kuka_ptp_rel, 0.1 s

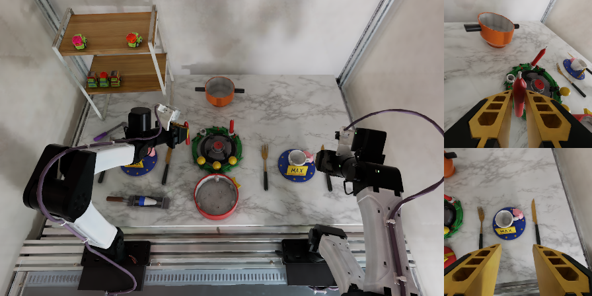R joints -11 48 48 -54 -5 -2, 229 -341 190, 58 -4 -81, -14 -99 -5, 43. L joints -13 97 44 20 33 1, 393 112 118, 55 -70 -45, -64 -70 31, 15. Camera -109 -6 850, 50 -1 -86, -1 -100 1

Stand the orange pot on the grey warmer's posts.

R: PTP_REL {A1 0.03, A2 0.04, A3 0.25, A4 -0.24, A5 0.30, A6 -0.07}
R: GRIP(43.5)
L: PTP_REL {A1 -0.19, A2 2.67, A3 1.64, A4 1.89, A5 1.47, A6 1.34}
L: GRIP(9.3)
